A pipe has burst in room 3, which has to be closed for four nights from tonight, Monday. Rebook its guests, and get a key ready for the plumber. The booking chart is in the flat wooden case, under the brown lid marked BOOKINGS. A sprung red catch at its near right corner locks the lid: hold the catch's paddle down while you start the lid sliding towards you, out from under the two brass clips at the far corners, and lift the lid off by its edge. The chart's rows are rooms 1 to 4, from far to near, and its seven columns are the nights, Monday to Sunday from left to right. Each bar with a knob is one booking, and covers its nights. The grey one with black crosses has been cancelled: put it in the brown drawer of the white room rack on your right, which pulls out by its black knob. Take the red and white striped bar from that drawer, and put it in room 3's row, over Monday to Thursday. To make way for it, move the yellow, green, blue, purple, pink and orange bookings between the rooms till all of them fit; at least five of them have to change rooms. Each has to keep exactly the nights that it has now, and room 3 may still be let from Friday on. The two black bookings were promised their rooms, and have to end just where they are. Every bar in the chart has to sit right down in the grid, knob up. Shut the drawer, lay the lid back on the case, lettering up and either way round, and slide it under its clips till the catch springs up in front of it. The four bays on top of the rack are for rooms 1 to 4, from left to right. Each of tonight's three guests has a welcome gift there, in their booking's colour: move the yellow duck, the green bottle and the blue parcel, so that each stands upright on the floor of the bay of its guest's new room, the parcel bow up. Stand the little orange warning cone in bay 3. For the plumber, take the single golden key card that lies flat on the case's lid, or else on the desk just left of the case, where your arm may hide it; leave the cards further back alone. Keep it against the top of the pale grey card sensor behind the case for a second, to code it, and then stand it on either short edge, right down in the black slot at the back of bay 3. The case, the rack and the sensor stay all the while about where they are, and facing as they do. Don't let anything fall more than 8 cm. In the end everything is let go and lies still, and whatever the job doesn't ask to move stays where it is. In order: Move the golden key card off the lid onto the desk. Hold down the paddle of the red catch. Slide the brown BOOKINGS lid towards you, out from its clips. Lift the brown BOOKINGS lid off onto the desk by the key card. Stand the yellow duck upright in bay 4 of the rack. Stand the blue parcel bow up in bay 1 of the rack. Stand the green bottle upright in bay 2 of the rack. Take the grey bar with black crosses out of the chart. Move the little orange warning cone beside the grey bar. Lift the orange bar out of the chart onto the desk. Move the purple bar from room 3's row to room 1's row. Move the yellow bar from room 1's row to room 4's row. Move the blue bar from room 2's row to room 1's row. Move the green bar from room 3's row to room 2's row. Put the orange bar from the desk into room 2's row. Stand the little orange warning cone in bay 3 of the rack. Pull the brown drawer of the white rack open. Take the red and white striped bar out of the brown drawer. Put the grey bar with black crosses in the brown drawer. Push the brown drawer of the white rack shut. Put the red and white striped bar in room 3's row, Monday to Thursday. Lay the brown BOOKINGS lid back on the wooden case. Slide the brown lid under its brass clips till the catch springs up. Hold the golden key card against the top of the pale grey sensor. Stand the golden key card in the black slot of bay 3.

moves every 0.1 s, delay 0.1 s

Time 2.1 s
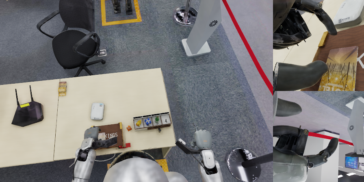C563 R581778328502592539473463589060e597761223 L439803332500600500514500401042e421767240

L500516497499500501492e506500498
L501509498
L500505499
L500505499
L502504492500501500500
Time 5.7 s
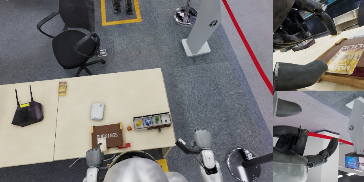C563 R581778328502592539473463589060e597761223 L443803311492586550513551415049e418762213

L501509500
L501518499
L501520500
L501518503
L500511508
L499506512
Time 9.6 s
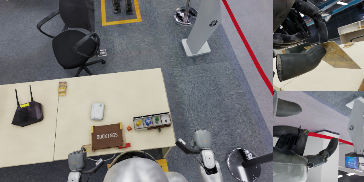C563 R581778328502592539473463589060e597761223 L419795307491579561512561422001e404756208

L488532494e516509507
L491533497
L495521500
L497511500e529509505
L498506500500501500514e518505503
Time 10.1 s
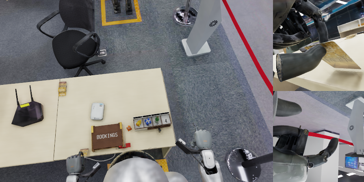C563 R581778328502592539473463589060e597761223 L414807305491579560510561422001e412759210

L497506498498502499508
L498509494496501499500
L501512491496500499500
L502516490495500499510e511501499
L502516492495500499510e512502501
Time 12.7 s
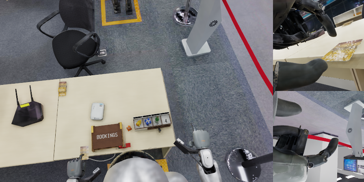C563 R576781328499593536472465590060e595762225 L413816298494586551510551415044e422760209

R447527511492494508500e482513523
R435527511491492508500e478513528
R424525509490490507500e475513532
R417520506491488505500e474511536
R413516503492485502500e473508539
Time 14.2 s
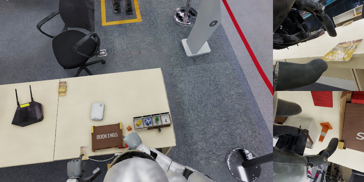C563 R484806321502600503420500561060e565767267 L413816298494586551510551415044e423760209

hold
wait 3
L504479505499500500500
L508458511497499499500
L513466520493499499500
L518484526488499498500
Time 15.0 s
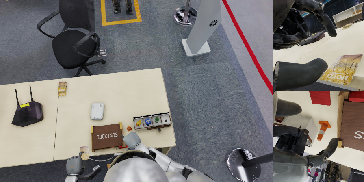C563 R483806321503600504420500560060e564767268 L416807301494588546511547412045e423759206

L518490527490499498500e490507514
L518492529491500498500e485509520
L520496530489501498500
L520494534489499498500
L513494523494499499500e491507523
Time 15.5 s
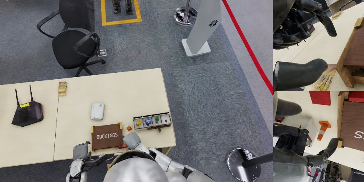C563 R483806321503600504420500560060e564767268 L425804314496597525514525404045e422762215

L513494523495500499500e488506525
L516498527490501499500
L521495534489500498500
L513496523494499498500
L513496523494499498500e500503531
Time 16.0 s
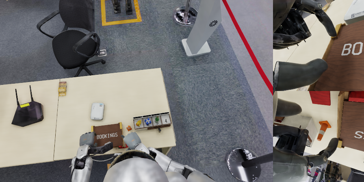C563 R483806321503600504420500560060e564767268 L433802327499600508515509402045e423766231

L516499526489499498500e504502540
L518495531491500499500
L514496523494500499500
L511499517494500499500
L509501515494500499500
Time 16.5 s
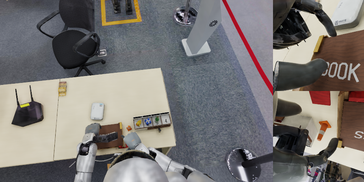C563 R483806321503600504420500560060e564767268 L440802338501600493516493402045e427766247

L508500515495499499500
L506501512496499499500
L505501510
L504501508498500500500
L503500507497500500500
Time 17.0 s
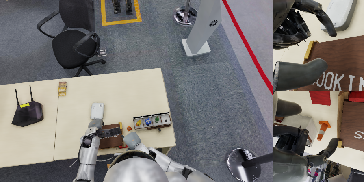C563 R483806321503600504420500560060e564767268 L444803343503599485517485403045e430765256

L503500506
L503500506498499499500
L503501506
L502500505
L501500502
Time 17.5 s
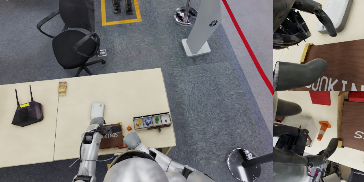C563 R483806321503600504420500560060e564767268 L445803346503598481517481403045e432764260

hold
hold
hold
R499502499500500500460 L499501503499500500493
R499503499500500500460 L498503504499500500493
R499504498500500500461 L497502505
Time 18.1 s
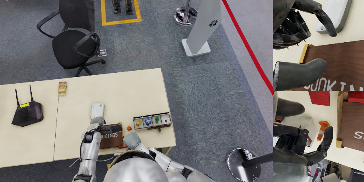C563 R483806321503600504420500560032e564767268 L445804347504598481517480403044e432763261

R499504498500500500478 L496503505
R499505498 L497503506
R499504498 L497503505
R499507498 L498506503
R499509498 L498510500
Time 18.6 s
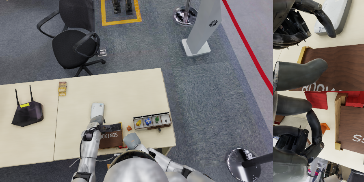C563 R482808321503600505420499560000e563766268 L444806349504598481517480403043e431763263

R499510498 L499510499
R499510498 L500509498
R500509499 L500506498
R500507499 L500503497
R500504499 L500501496
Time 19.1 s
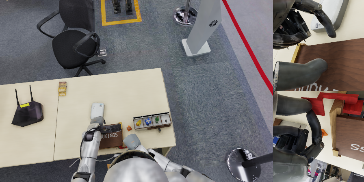C563 R482813321503600505420499560000e562766268 L444809349504598481517480403043e430763263

R500502499e501499505 L500501496
R500502499e502499505 L500501495
R502502501 L500500494
R503502501 L501500492
R503502501 L501501491
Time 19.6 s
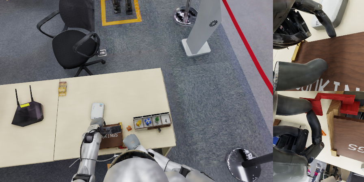C563 R482813320502600505420499560000e562766269 L444809347504598481517481403043e430764261

R502502500 L501501491
R502502500 L501501491
R502493500 L502501489
R502484500 L502502487
R508480500 L503502484
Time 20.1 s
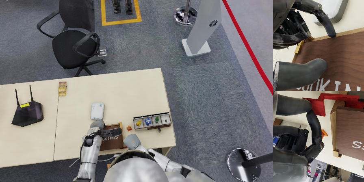C563 R483812320504600504420501560000e563766269 L445809342504598481517481403043e431765256

R516482499 L503501481
R518490500500500500533 L503501481
R515494500500499500533 L503502481
R512495501500499501521 L502501486
R511495501e509502492 L502501491
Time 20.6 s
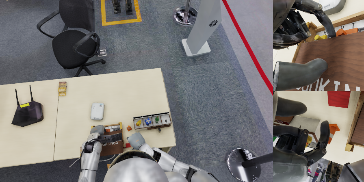C563 R490806321504600504420500560029e572767268 L446809334504598481517481403043e431766249

R506496500e504503491 L501501496
R502498495 L501497497
R502497498 L500494499
R502497499 L500493500
R501497499 L500494500
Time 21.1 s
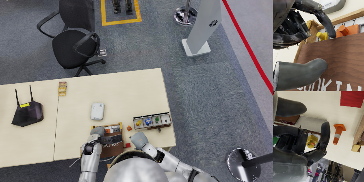C563 R494805321504600504420500560030e575768266 L446808332503598481517480403043e432766247

R501497499 L500494501
R501496500 L500494501
R500496500 L500494501
R500497499 L500495501
R499497499 L500497501
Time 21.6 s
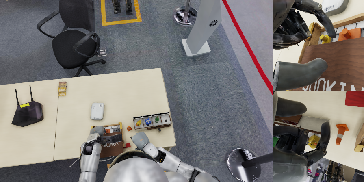C563 R495805321504600504420500560030e576768266 L446805332503598481517480403043e432766247

R498498499 L500498500
R497497499
R497497499
R497497499
R498498499
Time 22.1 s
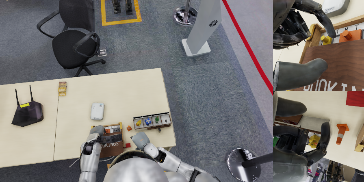C563 R496804321503600504420500560030e576768266 L446805332503598481517481403042e432766247

R498499500
hold
hold
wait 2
R509499509501505502500e503500499
R533498529503515506500e513500495
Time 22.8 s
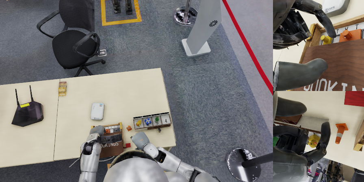C563 R496804322502600504421499561030e577768265 L446805332504598481517480403042e432766247

R564498547505526509500e524500491
R586498552507531510500e530499488
R587497542508529508500e528498488
R563499524506519503500e520498491
R527502506502507500500e509499496
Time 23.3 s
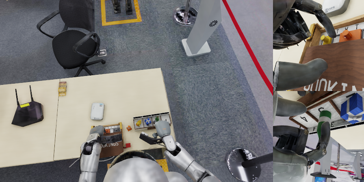C563 R529799345490598519457478588030e586767262 L446805332504598481517480403042e432766247

R506502499
hold
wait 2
R500505499 L502499490507501501500
R500509500 L504498480515503502500
R500507500 L506501472516505502508
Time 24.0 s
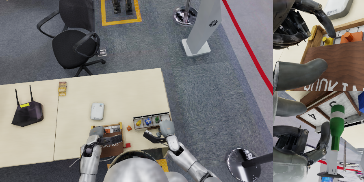C563 R534801345491597521461477589030e588767261 L447804331503599489517489402042e431766242

Re488504490 L507501471515505502508
Re487505488 L507500471515504502509
R494503494 L507500471515504502508
R497501498 L507501472516505502505e478491468
L507501473515505502500e476490473
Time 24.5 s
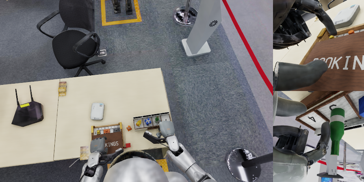C563 R533802345491597520461478589030e585768258 L449802318500598520510520403048e425765221

L504503481508503502500
Re494502494 L504502484507503501500
Re493502494 L503500485510503501500
R497502497 L504503483508503501500
L503502489505502501500e489497497
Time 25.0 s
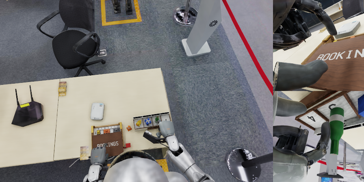C563 R533802345491597521461477589030e583769257 L451802309499592540505540408048e418761213

L503503491504502501500e488498500
L503503493504502501500
L502504493504502501500
L502503493503501501500
L502503493503501501500
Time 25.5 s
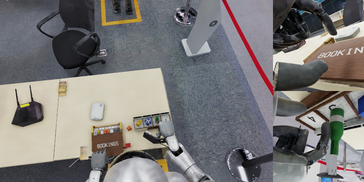C563 R533802345491597521461478589030e583769257 L452803305499588547502547412048e415760211

L502503494503501500500
L502504494503502500500
L502503495502502501500
L501502497
hold
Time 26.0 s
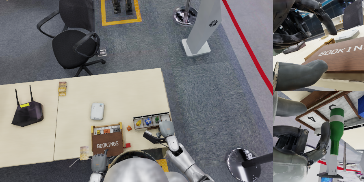C563 R533802345491597521461478589030e583769257 L453804302499586551500551414048e415760210

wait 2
L501510501500499500500
L501519502500498500500
L501519504
L500517505
L500511509
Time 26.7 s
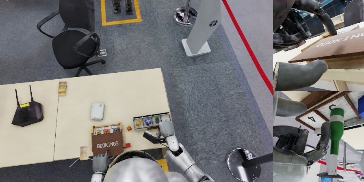C563 R533802345491597521461478589030e583769257 L453810303498586551502551414048e417761213

L499506513
L499500515
L498498515
L499494509502500500494
L499490502503500500494
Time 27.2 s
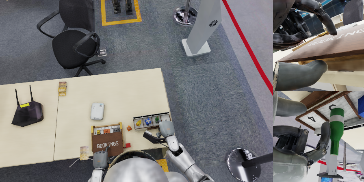C563 R533802345491597521461478589030e583769257 L452812308499586551502551414048e418763218

L500487499504500500488
L499488498504500500489
L499486500506500500486
L499484501507500500490
L499484503507500500488
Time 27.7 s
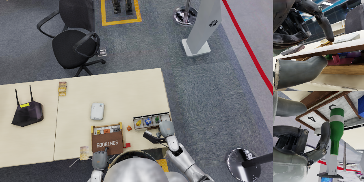C563 R533802345491597521461478589030e583769257 L452806308499581558501558419029e417762216

L498484504507500500491
L498484505508499500492
L498483506508499500495
L498481510505500500500
L498477514503501501500
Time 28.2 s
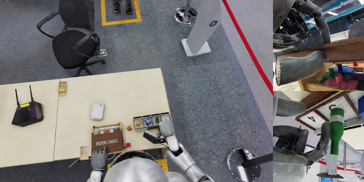C563 R533802345491597521461478589030e583769257 L451797310498574567502567426014e416762216

L499485509502500500488
L499494504502500500488
hold
hold
hold
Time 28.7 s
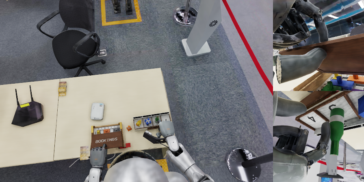C563 R533802345491597521461478589031e583769257 L451792313498572569502569428005e415762217

L500478500
L500456500
L500467500
L499489500e504499495
Le505500497
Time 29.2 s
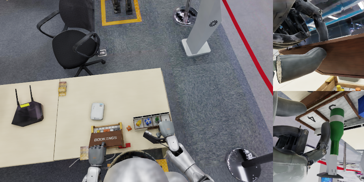C563 R533802345491597521461478589031e583769257 L451782314498572569501569428004e413761214

hold
hold
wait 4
L486498496
L471496493
L471496494
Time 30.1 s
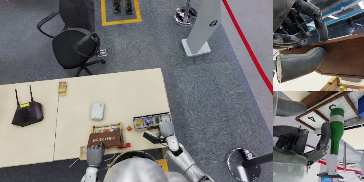C563 R533802345491597521461478589031e583769257 L447781313499572569502569428004e412760212

L472499494
L468502493
L465503492500500500499
L465504492e486489491
L465504492e489490491
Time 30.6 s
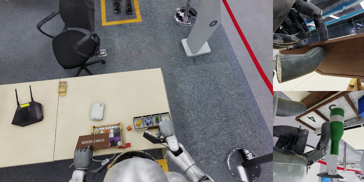C563 R533802345491597521461478589031e583769257 L431780309499572570502570428004e400754209

L464504491500499500499
L464504491
L464505492
L465504492500500500499e497494493
L467510492e510501493
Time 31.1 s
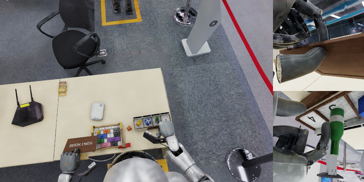C563 R533802345491597521461478589031e583769257 L413782305500571570502570429004e393749206

L466516492
L469516494
L481523498e534520507
L490532500e545528515
L493534501501497499499
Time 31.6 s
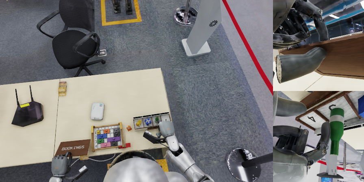C563 R533802345491597521461478589031e583769257 L401792302500572570501570428004e402753206

L495521502
L498511502
L497503502500494501514
L496500503498489501508
L498508495496493500505
